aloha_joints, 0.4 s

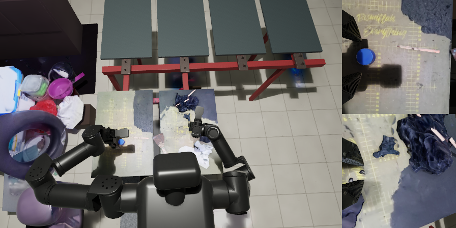R joints -9 -23 23 -107 -94 50 -82, 397 -166 38, 33 -9 -94, -23 -97 1, 27. L joints -49 82 -79 -126 8 41 -49, 304 329 68, 1 -14 -99, -100 -3 0, 57. Camera 63 14 1337, 31 -2 -95, -4 -100 1
[-0.850, 1.435, -1.384, -2.202, 0.134, 0.713, -0.853, 0.60, -0.151, -0.397, 0.393, -1.873, -1.649, 0.865, -1.436, 0.28]

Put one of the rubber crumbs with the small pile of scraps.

[-0.852, 1.436, -1.382, -2.205, 0.136, 0.717, -0.857, 0.61, -0.160, -0.416, 0.415, -1.873, -1.662, 0.841, -1.434, 0.27]
